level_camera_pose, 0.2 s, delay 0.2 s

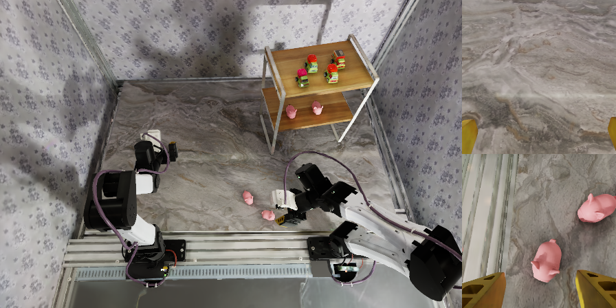R 133 877 258, -68 73 -6, -5 4 100, 53. L -299 890 526, -5 49 87, 100 2 5, 93. Camera 951, -2 88 48, 100 2 0
R533719314432573494495504600053 L425723381495549587600502505093

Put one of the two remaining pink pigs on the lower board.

R529722314438578510517501599054 L425722381495549587600502505093
